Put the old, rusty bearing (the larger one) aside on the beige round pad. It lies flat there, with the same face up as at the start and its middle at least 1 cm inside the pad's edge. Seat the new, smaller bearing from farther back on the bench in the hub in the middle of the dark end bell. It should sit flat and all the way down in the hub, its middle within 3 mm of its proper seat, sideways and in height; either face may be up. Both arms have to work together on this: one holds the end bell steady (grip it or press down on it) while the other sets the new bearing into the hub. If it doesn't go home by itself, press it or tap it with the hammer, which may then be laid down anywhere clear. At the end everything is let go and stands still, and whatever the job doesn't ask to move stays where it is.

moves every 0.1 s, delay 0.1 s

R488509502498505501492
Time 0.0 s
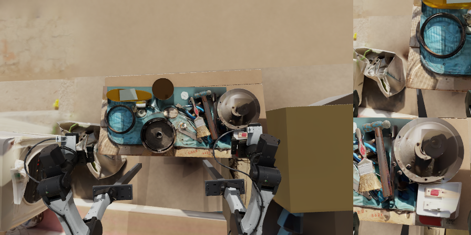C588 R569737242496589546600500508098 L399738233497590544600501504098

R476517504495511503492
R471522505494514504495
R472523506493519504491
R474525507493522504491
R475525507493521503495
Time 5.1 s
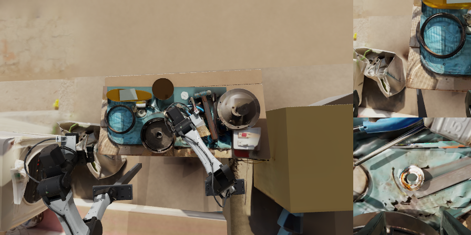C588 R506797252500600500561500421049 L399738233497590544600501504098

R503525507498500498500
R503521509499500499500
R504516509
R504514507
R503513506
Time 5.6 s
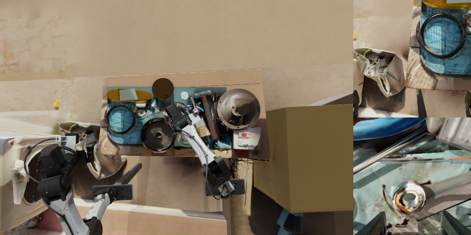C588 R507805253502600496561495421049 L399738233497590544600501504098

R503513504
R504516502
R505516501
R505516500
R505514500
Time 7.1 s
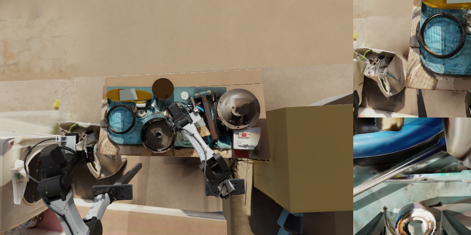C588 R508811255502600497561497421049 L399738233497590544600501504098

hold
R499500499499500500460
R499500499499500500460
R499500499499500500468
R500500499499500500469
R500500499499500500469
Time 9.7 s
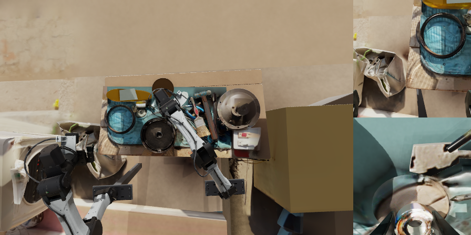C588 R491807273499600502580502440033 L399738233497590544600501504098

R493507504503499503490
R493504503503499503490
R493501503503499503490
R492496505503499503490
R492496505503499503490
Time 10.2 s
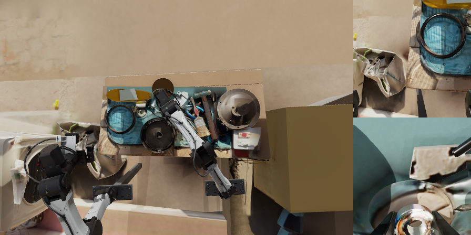C588 R492810273499600502580502440033 L399738233497590544600501504098

R492496505503499503490
R492496504503499503490
R493496504503499502490
R494496503502499502490
R494496503502499502490
R494496503
R495496503
R497496502
R499497501
R504498499
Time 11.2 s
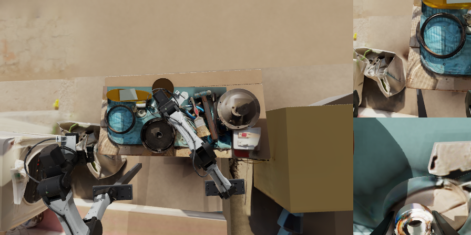C588 R488810274495600505581507442033 L399738233497590544600501504098

R507498499
R507498499
R506498499
R505499498
R504500498
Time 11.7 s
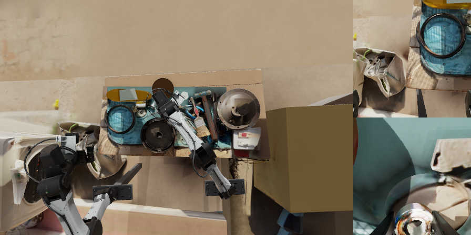C588 R488809274495600504581506442033 L399738233497590544600501504098

R504501499
R503501500
R503501500
R502501500
R502501501
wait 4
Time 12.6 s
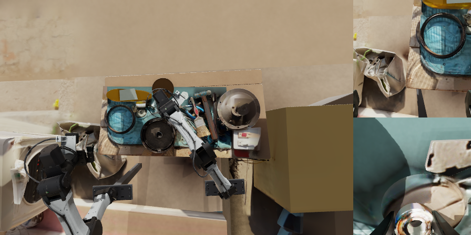C588 R489809274496600504581505442033 L399738233497590544600501504098

hold
R500501499500500500514
R500501499500500500511
R500501499500500500509
R499499501
R498498501
R499498501
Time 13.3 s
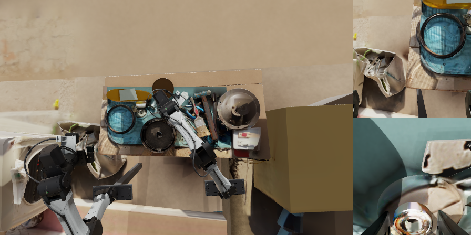C588 R489810273497600503581504441043 L399738233497590544600501504098

R499487501502503501500 L512510500502507499492
R499476501503505501500 L523519499505513497492
R499474501503505501500 L524519499505514497495
R502469503504509501500 L529516500509517496490
R505466506506512500500 L532514505511519496490
R505471505505511500500 L529513504509517496495
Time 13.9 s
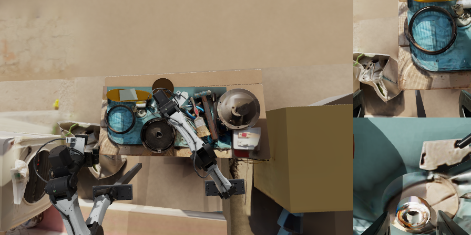C588 R490805274498600506577506437043 L407747231506589546599498489082

R510478509507515498500 L531514505510518495491
R515485512507518497500 L533516506511519495491
R515489511507517497500 L529514504510517496495
R518492513507519496500 L532513504511519495491
R520493514508521495500 L533514506512520494491
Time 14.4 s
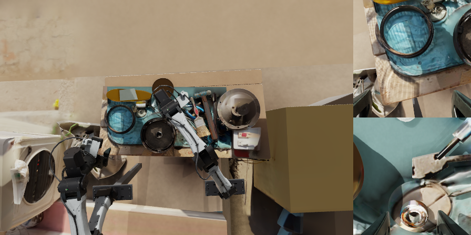C588 R494802277503599512566507425043 L417756231520585549595495470070

R515493513508517496500 L529512504510518495494
R517494514509519496500 L531513503510519495491
R519495516509522495500 L533513504512521494491
R523495517510525495500 L537518502513525493486
R526495519511527494500 L538519502513526493490
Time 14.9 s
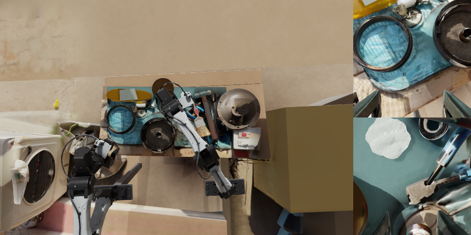C588 R500801282512597519548511413043 L428766231535580549586493449053

R527498519511527493500 L538517504514524493493
R526500520510527493500 L540517504513522493500
R519504513507520494500 L539519503513520493500
R514511505502513495500 L538519504512519493500
R509513498498507495500 L527511505510513495500
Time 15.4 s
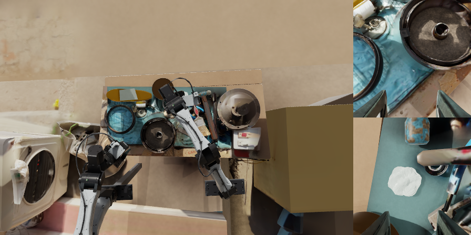C588 R507798289522594527524522405043 L441778230552573544570494429046

R506513497497504496500 L525510506510513495500
R505513497497503496500 L523509505510512495500
R504512497498502497500 L524513502509513495500
R504509498498502497500 L519508501506511495500
R502505498 L517504502507510495500
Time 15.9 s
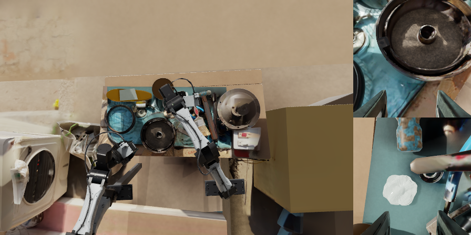C588 R509800289525593525521520404043 L448785230559569542560496420046

R501503499 L515502502507509495500
L515505499505509496500
L514506498504509496500
R499498500 L513504499504508497500
L513504498504508497500
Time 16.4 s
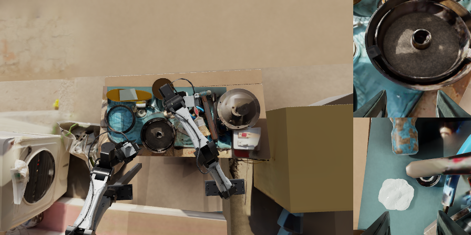C588 R509801288527593524520519404043 L451788231563566541555499417046

L512504497504507497500
L512504497503507496500
L509503497502506497500
L508500497502505497500
L507498497502505497500
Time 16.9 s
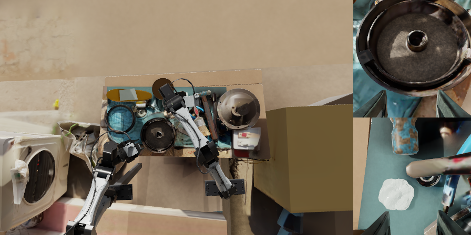C588 R509801288527593524520519404043 L453790231565565539552500415046

L506498496502504497500
L506499496501504498500
L505500496501504498500
L504499496500503498500
L503500497
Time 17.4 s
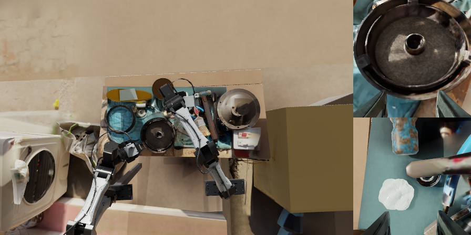C588 R509801288527593524520519404043 L454789231567563539549500413046

L501500498
hold
hold
hold
hold
